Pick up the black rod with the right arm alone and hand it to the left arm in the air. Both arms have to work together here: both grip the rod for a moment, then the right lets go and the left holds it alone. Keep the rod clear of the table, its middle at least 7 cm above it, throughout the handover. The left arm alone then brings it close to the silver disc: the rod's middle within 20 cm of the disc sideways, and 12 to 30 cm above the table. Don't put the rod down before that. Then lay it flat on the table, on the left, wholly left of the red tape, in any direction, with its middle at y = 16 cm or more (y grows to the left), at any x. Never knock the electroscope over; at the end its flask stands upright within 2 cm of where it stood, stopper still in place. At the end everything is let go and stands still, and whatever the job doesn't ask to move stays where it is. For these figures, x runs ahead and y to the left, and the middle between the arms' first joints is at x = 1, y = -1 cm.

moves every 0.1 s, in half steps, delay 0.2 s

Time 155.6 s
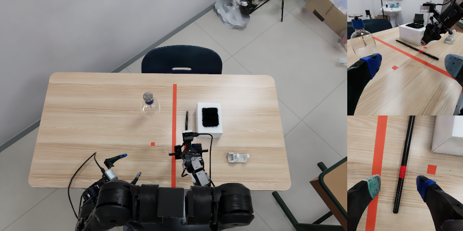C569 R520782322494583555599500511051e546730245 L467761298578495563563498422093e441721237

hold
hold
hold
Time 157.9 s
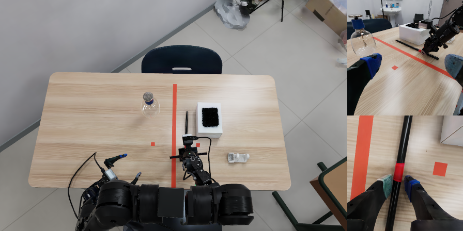C569 R521796322494584555599499512014e550731251 L467761298578495563563498422093e441721237

R499500498500500500489
R497500500500500500489
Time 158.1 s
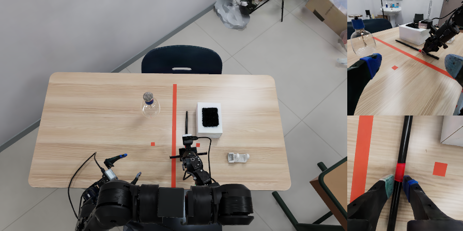C569 R521796322494584555599499512012e550731251 L467761298578495563563498422093e441721237

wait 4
R500482500502496499490 L503500503501502504460
R500464500503492497490 L504498505501502507460
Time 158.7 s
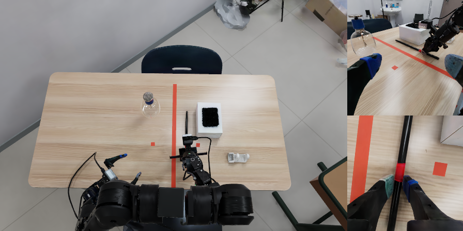C569 R521796322494584555599499512012e550731251 L467761298578495563563498422093e441721237

R503446503509482495490 L508494509503504513471
R508442503511474491490 L509494511504504517491e476484497
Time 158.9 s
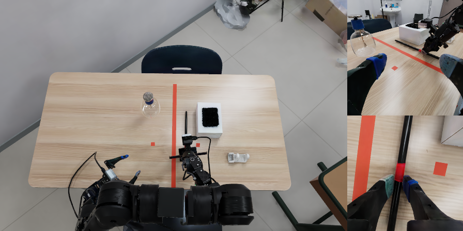C569 R521793322494583555599498515012e552731251 L468761298578496562562500422059e441721237

R511452504512468490490 L510492515505506522500e472480498
R512462505512466490490 L516494513502512524500
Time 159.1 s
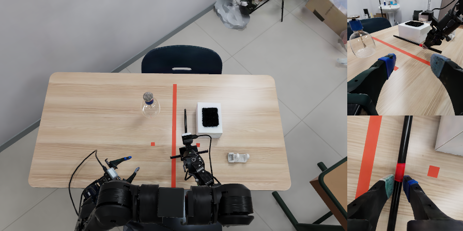C569 R522789322493582556598495520012e554730250 L468761299579499562562504422051e440720236

R517472501512466487490 L516492515505510525500
R515472503514468488490 L514490517507508526500
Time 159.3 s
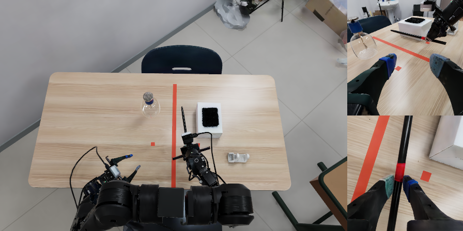C569 R523785322489580559595490531012e559729250 L470761301580505560559510420051e438718236

R514474501512466490490 L514490517507508526500
R514476504514466488490 L516490518507508526500e475482505
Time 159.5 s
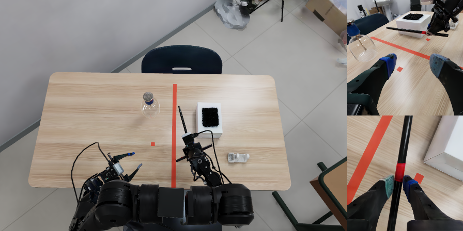C569 R525782322486578561590484541012e563728250 L472760303581511557555516418051e437718236

R512476505514466488490 L516492518507508526500e472480511
R508476503514466488490 L517492514505512525500
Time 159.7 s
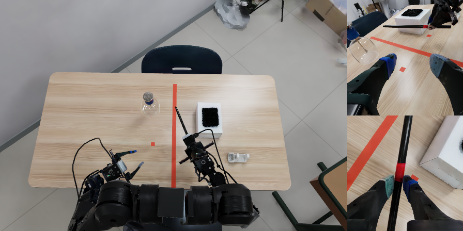C569 R528780322481576562582477553012e569726250 L473759305581519556551525418051e435716236

R507474508514466488490 L516490515505510525500
R502474506514466488490 L517490517505508525500
